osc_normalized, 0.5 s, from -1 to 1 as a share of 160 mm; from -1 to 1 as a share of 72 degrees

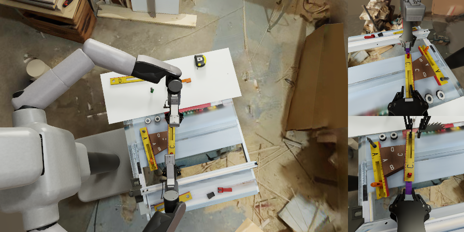R 439 -116 12, 10 49 -87, 98 -21 0, 22. L 497 77 44, -13 -56 -82, -97 22 0, 21. Camera 460 -84 1135, 4 18 -98, 97 -23 0

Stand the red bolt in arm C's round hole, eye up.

[0.000, 0.000, 0.000, 0.000, 0.000, 0.000, 1.00, -0.012, -0.038, -0.128, 0.000, 0.000, 0.000, 0.52]
